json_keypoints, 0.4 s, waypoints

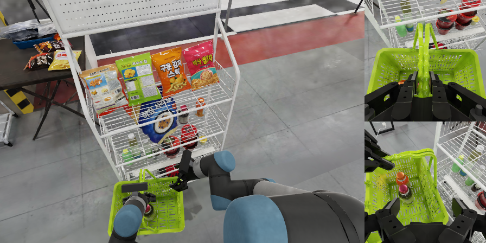R 542 -105 800, 37 57 -73, 85 -53 1, 85. L 521 47 770, 56 -15 -81, -25 -97 1, 19. Camera 149 -1 1634, 62 -22 -76, -34 -94 0
{"right": {"points": [497.7, -173.5, 888.3, 497.8, -77.4, 799.5, 586.5, -133.1, 801.0]}, "left": {"points": [453.2, 65.5, 867.0, 515.9, 28.1, 769.8, 525.6, 66.1, 769.3]}}

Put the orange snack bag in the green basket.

{"right": {"points": [555.5, -207.0, 1004.5, 598.3, -111.4, 925.9, 660.4, -195.9, 926.9]}, "left": {"points": [453.3, 65.6, 866.9, 518.3, 37.4, 769.5, 523.3, 57.0, 769.3]}}
